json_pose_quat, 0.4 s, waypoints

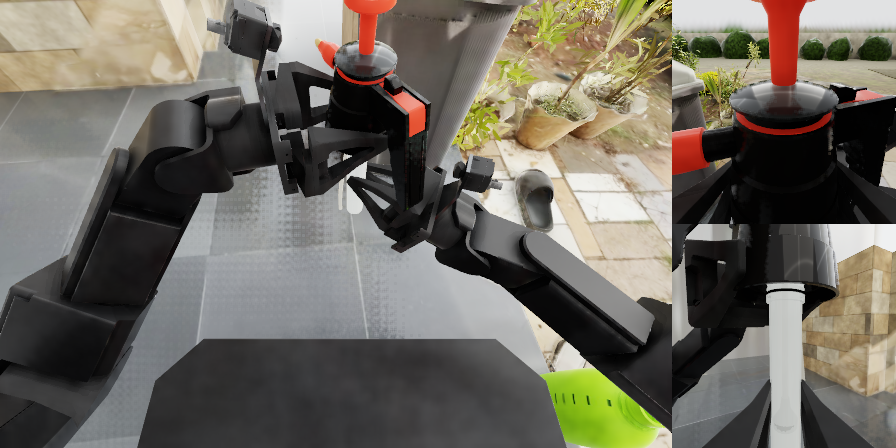R 447 -5 476, 34 87 34, 93 -36 -1, 20. L 450 -4 559, 22 -97 0, -97 -22 1, 66. Base. Camera 218 25 756, 50 0 -86, 0 -100 0
{"right": {"position": [0.447, -0.005, 0.476], "rotation": [0.465, -0.475, -0.320, -0.675], "gripper": 0.020}, "left": {"position": [0.450, -0.004, 0.559], "rotation": [0.442, 0.555, -0.439, 0.552], "gripper": 0.066}, "base": [0.000, 0.000, 0.000]}

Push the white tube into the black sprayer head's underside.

{"right": {"position": [0.447, -0.005, 0.488], "rotation": [0.488, -0.468, -0.332, -0.657], "gripper": 0.010}, "left": {"rotation": [0.442, 0.558, -0.440, 0.547], "gripper": 0.056}, "base": [0.000, -0.001, 0.000]}
